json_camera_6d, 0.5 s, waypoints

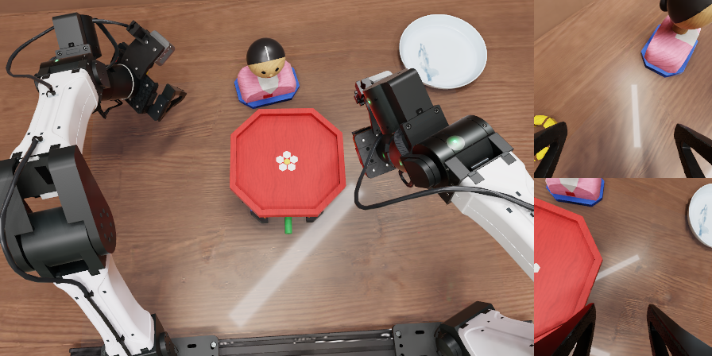R 173 -62 714, -4 -19 98, 93 -35 -2, 44. L -193 -184 849, 51 -22 83, 69 67 -25, 92. Camera 850, -2 -33 -94
{"right": {"position": [0.173, -0.062, 0.714], "rotation": [-0.352, -0.917, -0.189, 0.935, -0.354, -0.024], "gripper": 0.044}, "left": {"position": [-0.193, -0.184, 0.849], "rotation": [0.504, -0.706, -0.497, 0.694, 0.674, -0.254], "gripper": 0.092}}

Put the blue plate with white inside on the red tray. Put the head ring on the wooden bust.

{"right": {"position": [0.250, -0.147, 0.785], "rotation": [-0.652, -0.757, -0.046, 0.756, -0.643, -0.124], "gripper": 0.046}, "left": {"position": [-0.304, -0.206, 0.912], "rotation": [0.232, -0.863, -0.448, 0.932, 0.329, -0.150], "gripper": 0.093}}
